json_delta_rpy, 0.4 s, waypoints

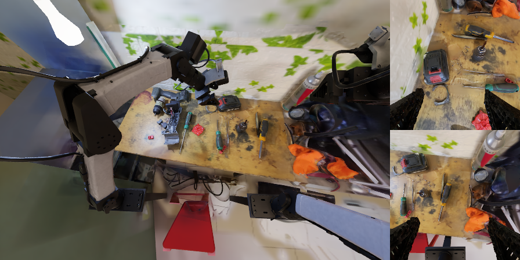R 273 -360 297, 44 0 -90, -3 -100 -1, 94. L 396 -74 167, 7 -70 -71, -100 -4 -6, 81. Camera 34 -15 561, 45 5 -89, 4 -100 -3

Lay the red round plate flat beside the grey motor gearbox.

{"right": {"position": {"x": 0.0, "y": 0.0, "z": 0.1}}, "left": {"position": {"x": -40.9, "y": 46.4, "z": -79.2}, "rotation": {"roll": 18.3, "pitch": 6.0, "yaw": -4.6}}}
